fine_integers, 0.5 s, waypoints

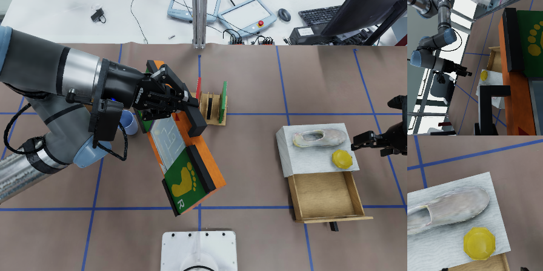R 361 -528 217, 0 0 -100, -22 -98 0, 87. L 398 13 448, -1 -88 -48, -27 46 -84, 15. Camera 191 -3 820, 35 -2 -94, -2 -100 2
36063,-52841,21714,-31187,3424,-42,8709,39777,1324,44795,3485,-25605,15136,1534

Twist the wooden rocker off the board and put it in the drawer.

36058,-52857,21704,-31178,3411,-54,8760,38379,2551,52708,-2534,-24029,16859,0
